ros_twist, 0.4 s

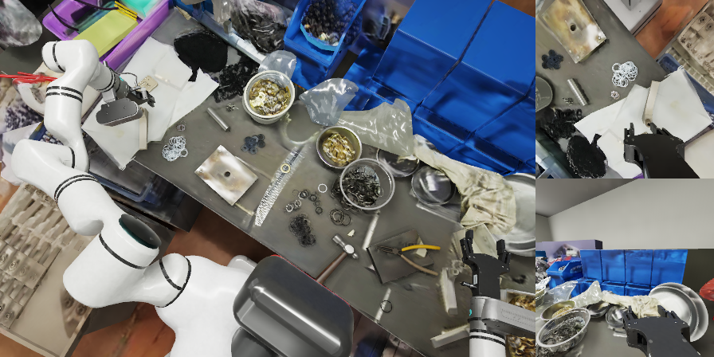R 420 -332 194, 93 24 -26, 26 -97 3, 64. L 280 603 85, 20 6 -98, -74 66 -11, 44. Camera 102 46 933, 22 15 -96, 55 -83 0

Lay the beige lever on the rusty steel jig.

right_twist: {linear: {x: 0.000, y: 0.000, z: 0.000}, angular: {x: 0.00, y: 0.00, z: 0.00}}
right_gripper: {position: 0.064}
left_twist: {linear: {x: -0.022, y: 0.040, z: -0.039}, angular: {x: 0.14, y: 0.18, z: -0.46}}
left_gripper: {position: 0.042}
